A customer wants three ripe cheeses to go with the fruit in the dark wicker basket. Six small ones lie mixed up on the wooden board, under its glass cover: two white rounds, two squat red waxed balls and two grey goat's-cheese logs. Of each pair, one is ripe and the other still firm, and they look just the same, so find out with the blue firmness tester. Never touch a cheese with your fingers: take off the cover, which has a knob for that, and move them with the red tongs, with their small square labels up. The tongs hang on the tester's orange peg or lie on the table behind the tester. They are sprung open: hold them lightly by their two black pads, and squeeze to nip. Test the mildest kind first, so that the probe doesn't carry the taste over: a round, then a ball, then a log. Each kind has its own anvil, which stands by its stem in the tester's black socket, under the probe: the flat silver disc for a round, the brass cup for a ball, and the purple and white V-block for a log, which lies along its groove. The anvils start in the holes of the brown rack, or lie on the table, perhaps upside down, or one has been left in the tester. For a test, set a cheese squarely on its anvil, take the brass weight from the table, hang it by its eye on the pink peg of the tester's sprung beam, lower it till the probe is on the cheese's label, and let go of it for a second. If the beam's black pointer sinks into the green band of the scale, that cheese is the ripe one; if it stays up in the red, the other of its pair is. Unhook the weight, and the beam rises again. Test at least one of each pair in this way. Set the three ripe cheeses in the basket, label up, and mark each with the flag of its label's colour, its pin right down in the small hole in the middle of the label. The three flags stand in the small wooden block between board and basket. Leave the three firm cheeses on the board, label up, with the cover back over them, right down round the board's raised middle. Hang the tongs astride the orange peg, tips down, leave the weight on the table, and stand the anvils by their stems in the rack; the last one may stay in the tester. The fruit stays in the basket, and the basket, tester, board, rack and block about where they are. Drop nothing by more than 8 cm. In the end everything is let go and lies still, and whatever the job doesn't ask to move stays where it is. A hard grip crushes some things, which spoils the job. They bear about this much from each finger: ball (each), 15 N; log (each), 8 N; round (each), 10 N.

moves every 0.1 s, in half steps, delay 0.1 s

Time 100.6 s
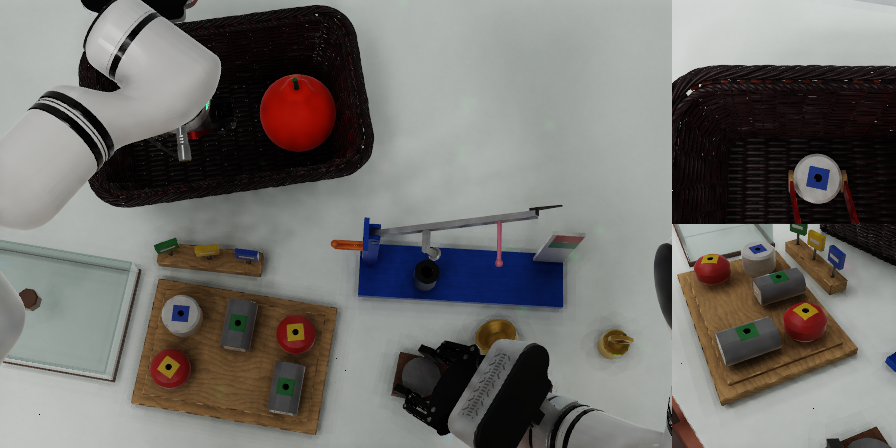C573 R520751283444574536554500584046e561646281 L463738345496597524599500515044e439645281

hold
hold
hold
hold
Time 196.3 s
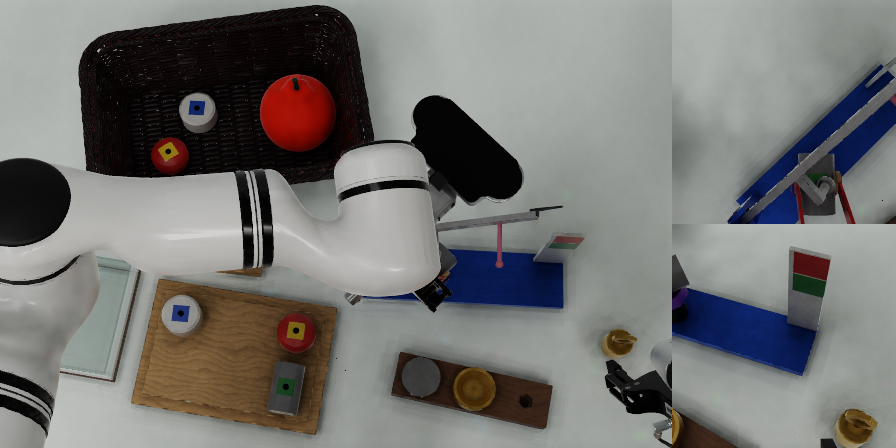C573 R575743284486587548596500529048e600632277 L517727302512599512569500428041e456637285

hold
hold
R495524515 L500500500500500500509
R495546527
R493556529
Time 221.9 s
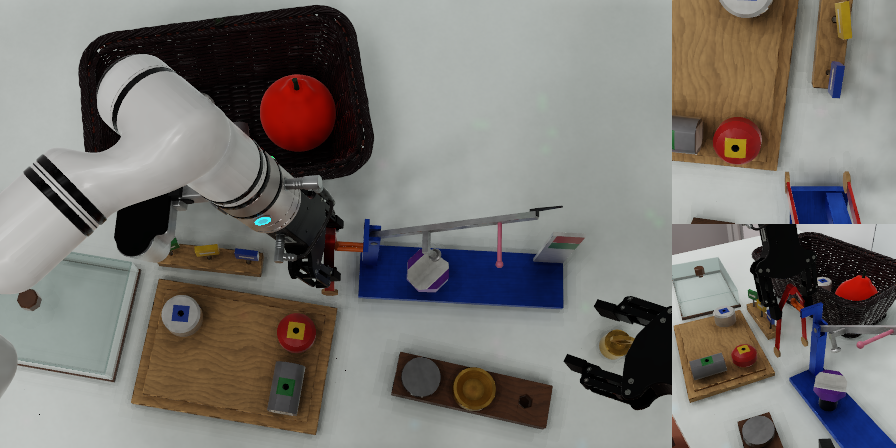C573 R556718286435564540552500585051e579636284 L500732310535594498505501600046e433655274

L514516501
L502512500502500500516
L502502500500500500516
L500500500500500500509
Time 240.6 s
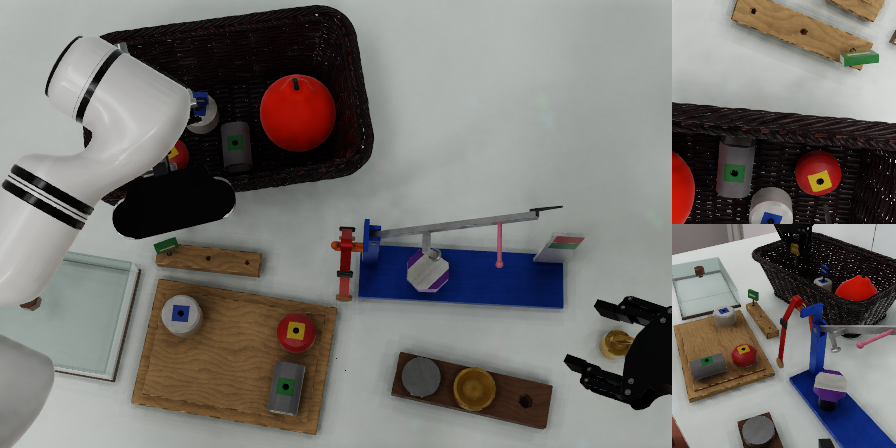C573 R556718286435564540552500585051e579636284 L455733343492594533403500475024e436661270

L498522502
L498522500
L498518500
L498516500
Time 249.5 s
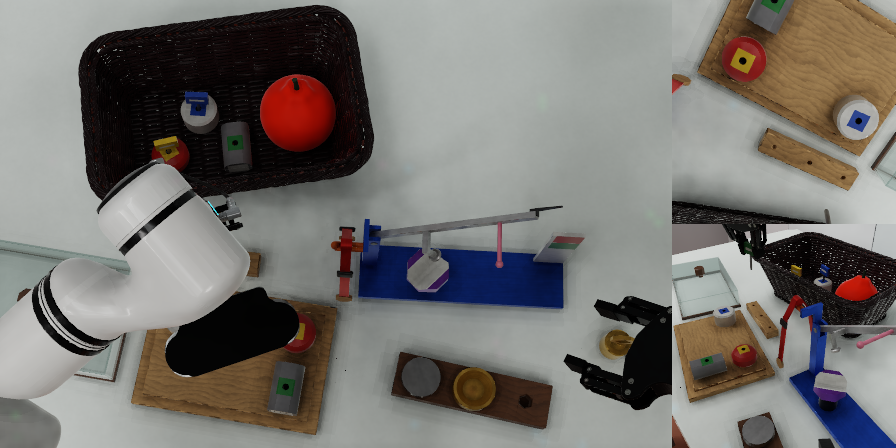C573 R556718286435564540552500585051e579636284 L467721313490595529405500468024e437667264

L545486548502504502490e527462546
L544494554e522462540
L536498559502506502490
L526506560
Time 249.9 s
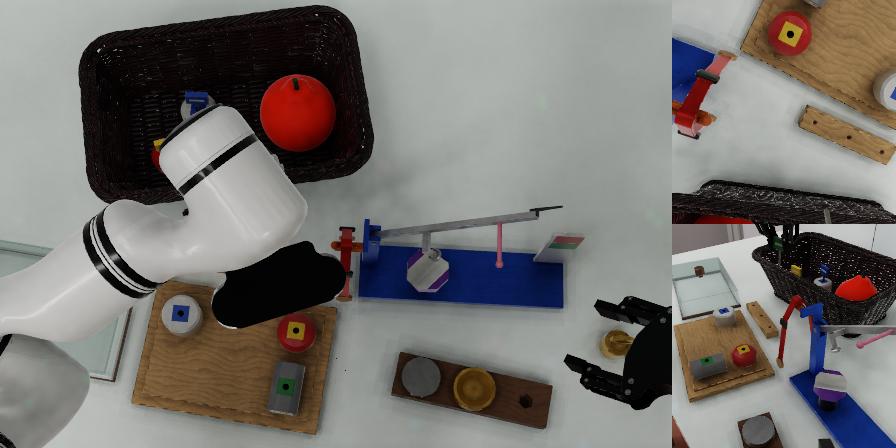C573 R556718286435564540552500585051e579636284 L476719322490595530405499470024e443661272

L520512562504504500490
L504520560
L492526557504504500490
L479532552
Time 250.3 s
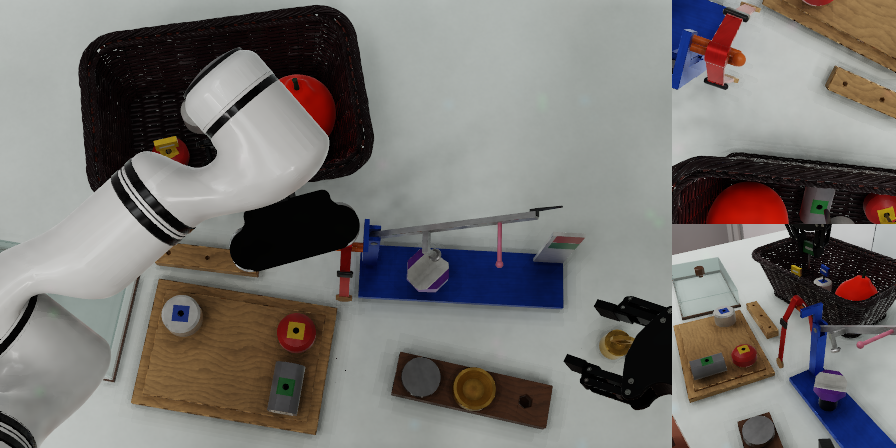C573 R556718286435564540552500585051e579636284 L478723334491594532404500473024e447657275

L475534549502502500490
L485520528
L492522519
L494532519
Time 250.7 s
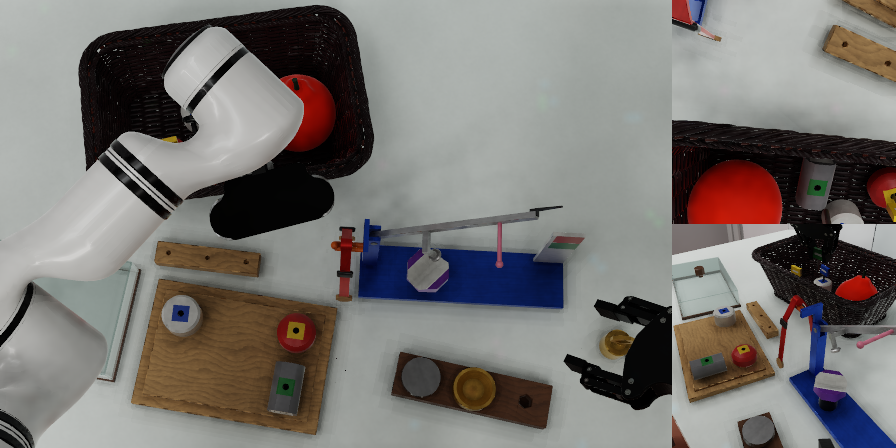C573 R556718286435564540552500585051e579636284 L474729342491594533403500474024e447656276

L492534517500502500490
L499518510
L501516506
L502518504
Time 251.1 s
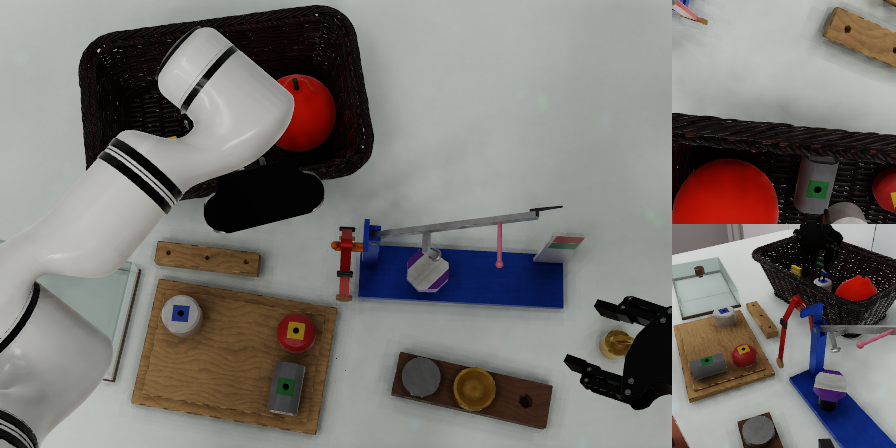C573 R556718286435564540552500585051e579636284 L473734345492594533403500474024e448657276

L500518504
L500516504
L500514504
L502514504
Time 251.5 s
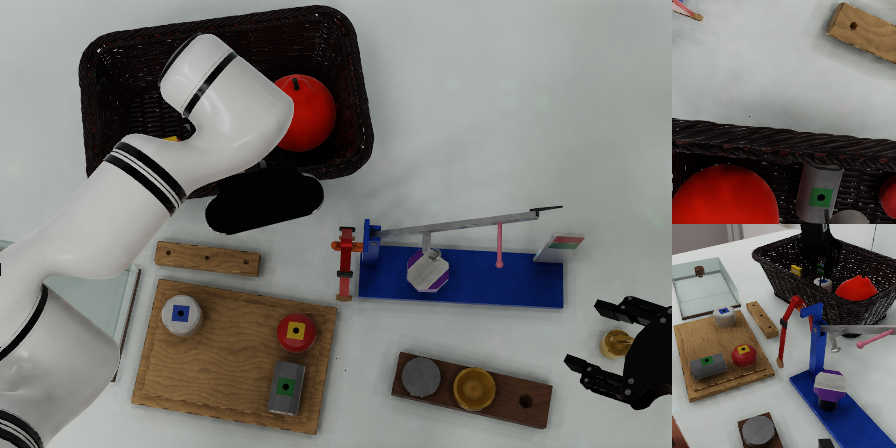C573 R556718286435564540552500585051e579636284 L472738346492594533403500474024e449657276

L502512504
L502512504
L502506502e496494504
Le494494505
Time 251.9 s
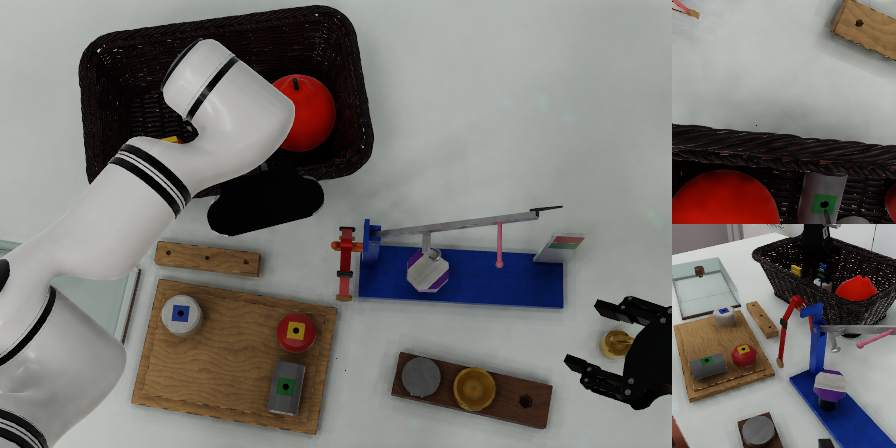C573 R556718286435564540552500585051e579636284 L473741346492594533403500474024e450657276

L500496504
L500498504
hold
hold
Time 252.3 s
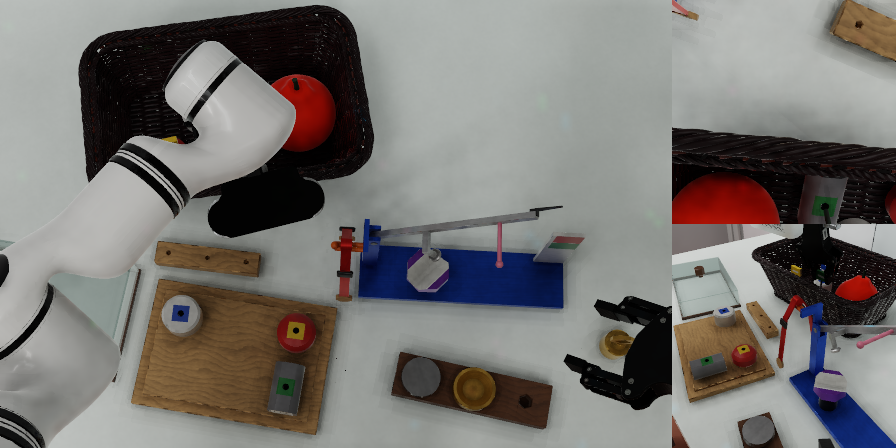C573 R556718286435564540552500585051e579636284 L473741346492594533403500475024e449657276

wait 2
L498502502
L496504504
L498506502
L500508502
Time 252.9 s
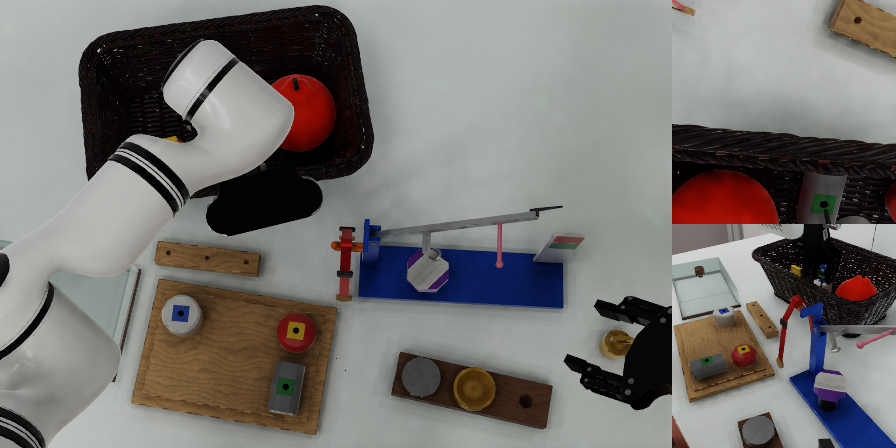C573 R556718286435564540552500585051e579636284 L472741347491594533403500475024e449657276

L502512500
L502516500
L502510500
L502510498
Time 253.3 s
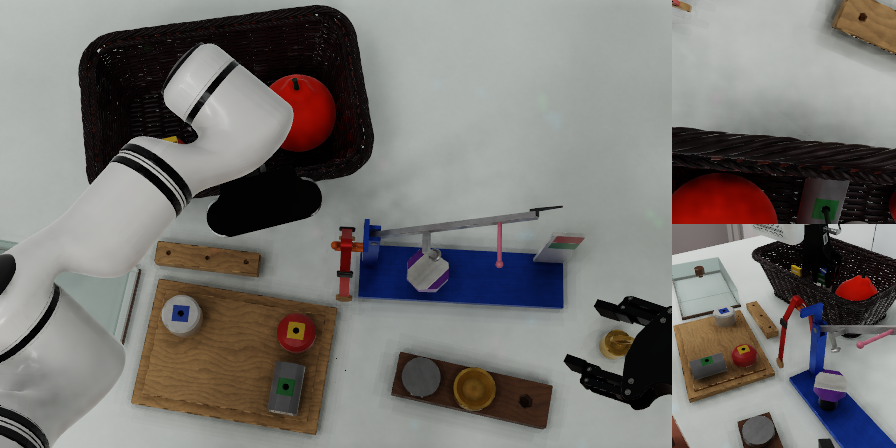C573 R556718286435564540552500585051e579636284 L472743347492594533403500475024e450657276

L502514498
L500512498
L500506500
hold
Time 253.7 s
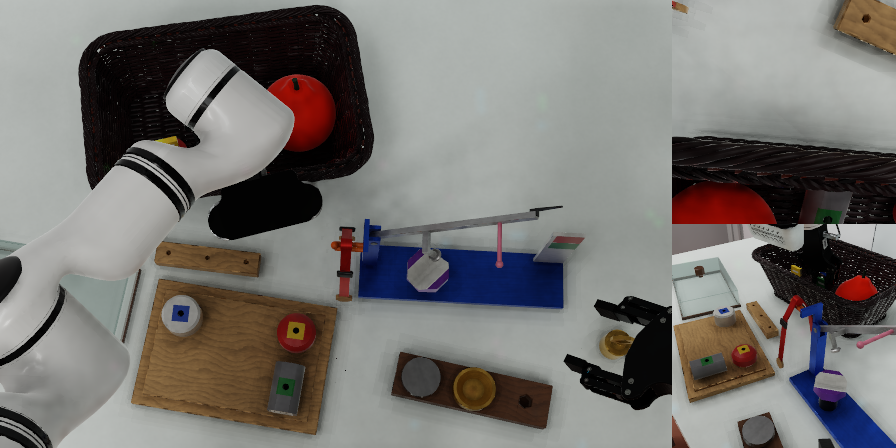C573 R556718286435564540552500585051e579636284 L472745347492594533403500475024e451657276

hold
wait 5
L500500500500500500514
L500500500500500500513
L500500500500500500510
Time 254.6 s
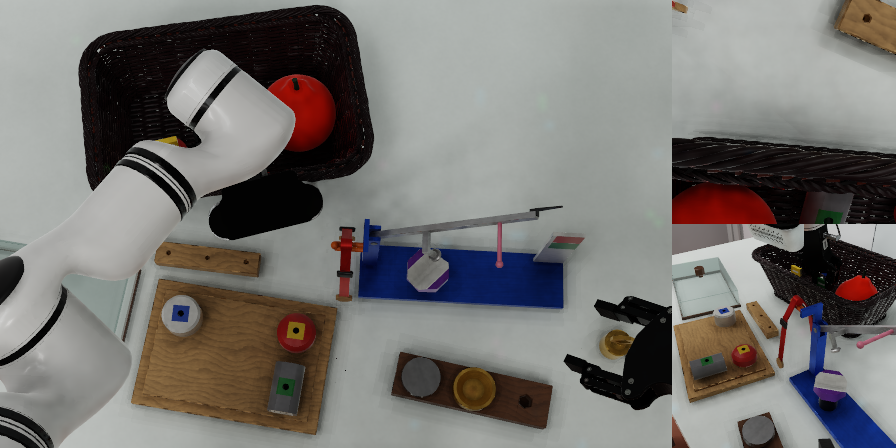C573 R556718286435564540552500585051e579636284 L472745347492594533403500475029e451657276

hold
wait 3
L502458484
L505416469
L476424464498496500515
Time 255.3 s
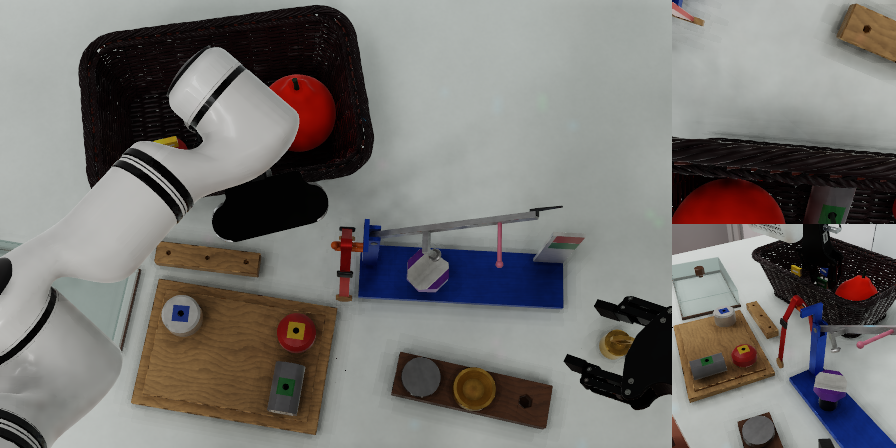C573 R556718286435564540552500585051e579636284 L474739345492594533403501475035e448657275

L456448460496490500515
L444472460494488499509
L446486459494488499500
L439496458492488499500
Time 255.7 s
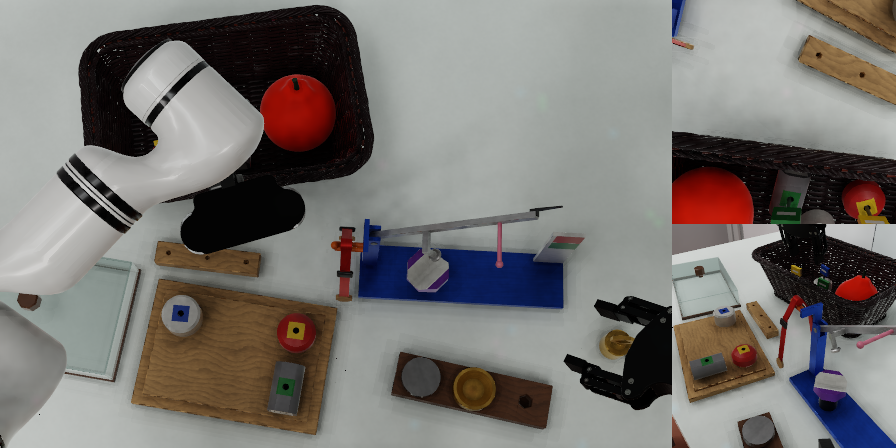C573 R556718286435564540552500585051e579636284 L467729337491595531405501470049e439658274

L443500458494490497500
L441502458494488499500e465522467
L441504456494488499500e468522467
L445504455494488497500
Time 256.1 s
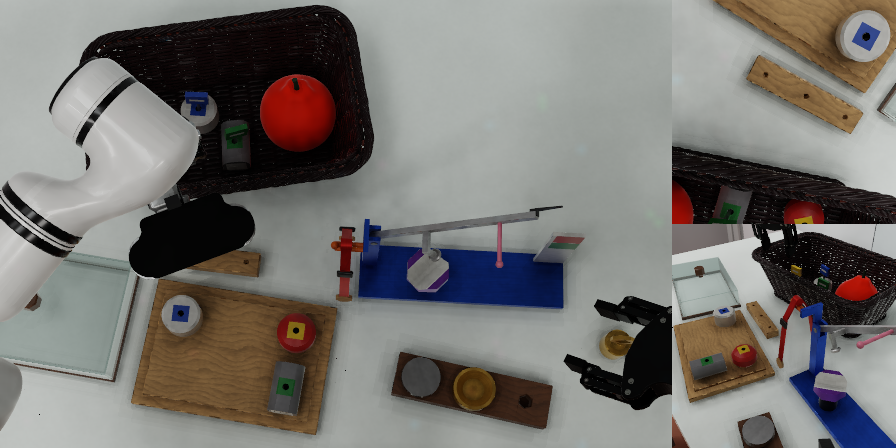C573 R556718286435564540552500585051e579636284 L456728329491596526407501463049e431660269

L443504456494488499500
L443502458494490499500
L443502456494490497500
L441502456494488499500
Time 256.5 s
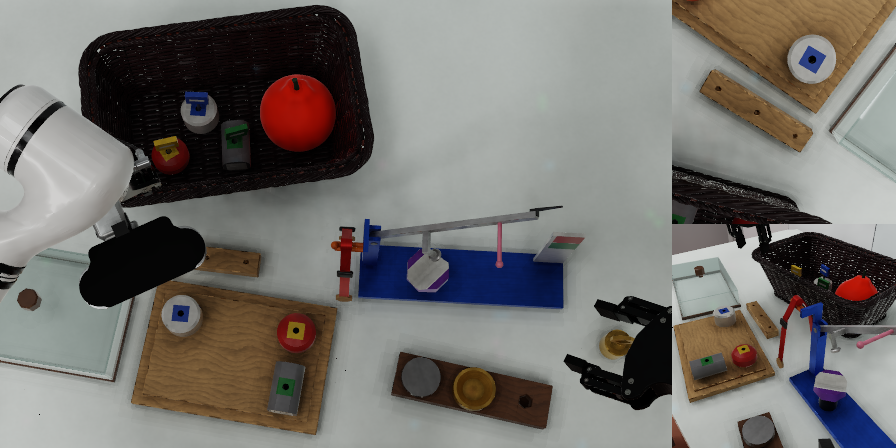C573 R556718286435564540552500585051e579636284 L445728321491597522410502457049e423663262

L443504456492488499500
L445502457494490499500
L443502456494490499500e476510462
L465502471496494498500e490508477
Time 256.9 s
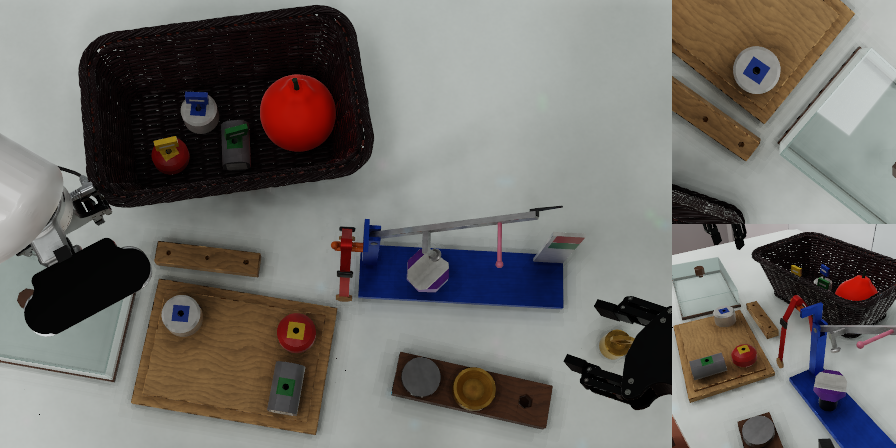C573 R556718286435564540552500585051e579636284 L434728313491598518413501450049e417663256

L471502475496494498500
L471502473496494498500
L465502471496492498500
L480502482
